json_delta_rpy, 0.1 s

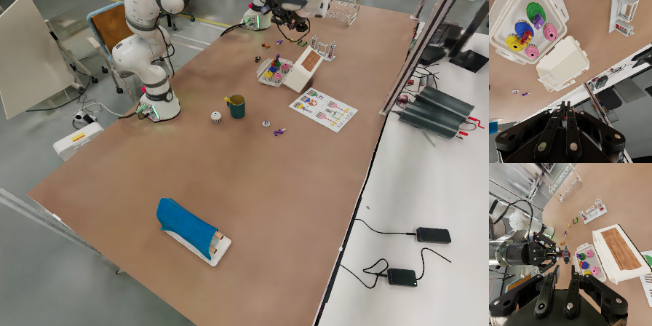R 447 -28 324, -43 56 -70, 76 -20 -62, 30. L 416 32 283, 77 -22 -60, 50 80 34, 7. Camera 861 -1148 858, -32 50 -81, 86 50 -3

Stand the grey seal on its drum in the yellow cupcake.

{"right": {"position": {"x": -1.6, "y": 2.5, "z": -3.8}, "rotation": {"roll": 0.2, "pitch": 0.5, "yaw": 0.3}}, "left": {"grip": 0.00}}
